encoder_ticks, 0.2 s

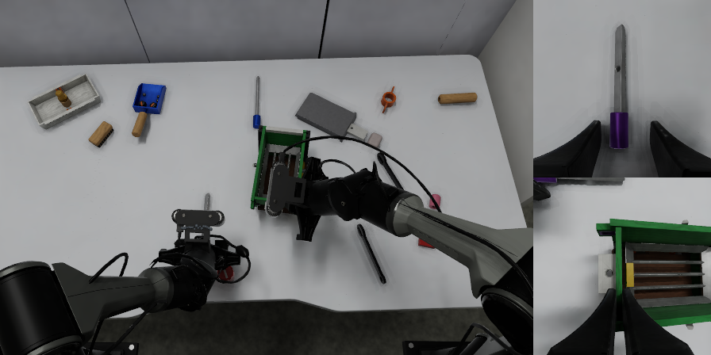R joints 37 99 -55 18 23 -63, 289 -35 96, 25 44 -86, 97 -14 20, 5. L joints -56 100 -32 66 30 -112, 225 127 24, 49 2 -87, -3 -100 -4, 44. Camera 9 2 853, 40 0 -92, -1 -100 -1
2474,3177,1428,2252,2308,1333,5,1412,3186,1685,2803,2390,772,44

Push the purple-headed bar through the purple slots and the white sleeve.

2472,3181,1429,2253,2307,1333,0,1425,3207,1696,2846,2371,733,43
